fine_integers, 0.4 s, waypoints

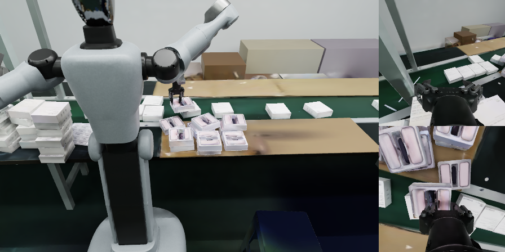R 421 -242 115, 22 7 -97, -27 96 1, 42. L 301 457 311, 75 -32 -58, -39 -92 -1, 102. Camera -903 -273 842, 83 -3 -56, -4 -100 0
42077,-24196,11507,-3954,28882,590,4156,30092,45662,31060,25875,-5334,13426,10180

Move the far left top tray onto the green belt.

52812,-31833,8916,-2154,29188,85,0,30092,45662,31060,25875,-5334,13426,10180
